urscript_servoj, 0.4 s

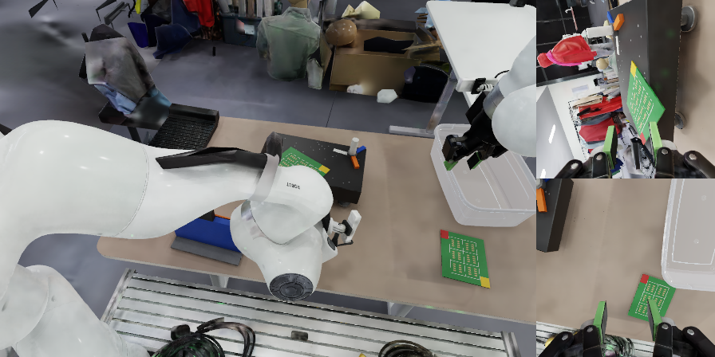R joints 39 -26 -21 -131 -11 117 10, 463 -295 254, 17 5 -98, 25 -97 0, 50. L joints -32 -7 -25 -144 98 131 -42, 421 32 155, 92 -2 -38, -38 0 -92, 39. Camera -113 37 798, 64 11 -76, 17 -99 0
servoj([0.6759, -0.4478, -0.3679, -2.2869, -0.1915, 2.0505, 0.1780]) # right
rq_move(110) # right
servoj([-0.5542, -0.1282, -0.4380, -2.5081, 1.7061, 2.2841, -0.7327]) # left
rq_move(141) # left

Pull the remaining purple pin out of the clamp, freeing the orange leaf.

servoj([-0.5443, -0.0006, -0.4256, -2.4829, 1.8246, 2.2368, -0.8412]) # left
rq_move(140) # left
